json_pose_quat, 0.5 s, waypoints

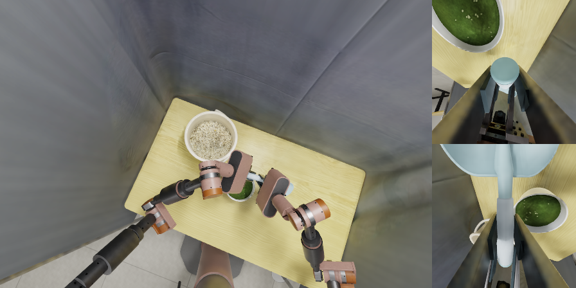R 502 -14 222, 34 26 -91, -94 5 -33, 18. L 500 28 234, 13 -53 -84, 99 -1 16, 23. Camera 420 141 1117, 17 6 -98, 34 -94 0
{"right": {"position": [0.502, -0.014, 0.222], "rotation": [0.215, -0.688, 0.692, -0.027], "gripper": 0.018}, "left": {"position": [0.500, 0.028, 0.234], "rotation": [0.247, 0.697, 0.658, -0.142], "gripper": 0.023}}

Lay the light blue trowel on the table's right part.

{"right": {"gripper": 0.000}, "left": {"position": [0.501, 0.036, 0.243], "rotation": [0.245, 0.697, 0.659, -0.141], "gripper": 0.050}}
